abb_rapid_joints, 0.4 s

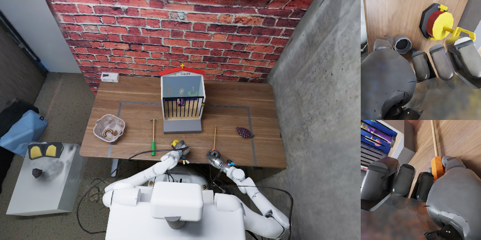R joints -92 -63 -9 -112 -147 -7 -23, 413 -245 18, 89 -8 -44, -9 -100 0, 25, tips -19 -139 247, -17 -173 247, -3 -137 150, 18 -140 143, 34 -152 127. L joints 51 33 53 -124 91 10 -42, 383 -15 16, 11 22 -97, 91 -41 1, 47, tips -50 137 239, -48 193 239, -19 146 142, 0 151 132, 19 159 122. Camera -95 -1 1457, 46 1 -89, 6 -100 2
T_ROB_R: MoveAbsJ [-92.2,-63.1,-8.6,-111.7,-146.9,-6.8,-22.5], vmax, fine, tool0;
T_ROB_R: g_MoveTo 25.0;
T_ROB_R: Set_thumb [-18.6,-139.2,246.6];
T_ROB_R: Set_index [-16.9,-173.3,247.1];
T_ROB_R: Set_middle [-3.4,-137.0,149.7];
T_ROB_R: Set_ring [18.3,-140.3,142.9];
T_ROB_R: Set_little [34.1,-151.7,126.8];
T_ROB_L: MoveAbsJ [51.3,32.6,53.4,-123.9,90.8,10.3,-42.2], vmax, fine, tool0;
T_ROB_L: g_MoveTo 46.8;
T_ROB_L: Set_thumb [-50.0,137.5,239.3];
T_ROB_L: Set_index [-48.5,193.0,238.8];
T_ROB_L: Set_middle [-19.0,145.7,141.9];
T_ROB_L: Set_ring [-0.2,150.6,131.7];
T_ROB_L: Set_little [18.9,159.0,122.5];

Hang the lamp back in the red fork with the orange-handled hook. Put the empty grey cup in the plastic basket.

T_ROB_R: g_MoveTo 0.0;
T_ROB_R: Set_middle [-3.4,-136.9,149.8];
T_ROB_L: MoveAbsJ [51.4,32.3,53.6,-123.3,91.0,10.4,-42.1], vmax, fine, tool0;
T_ROB_L: g_MoveTo 0.0;
T_ROB_L: Set_thumb [-46.1,145.9,237.3];
T_ROB_L: Set_index [-45.7,186.1,237.6];
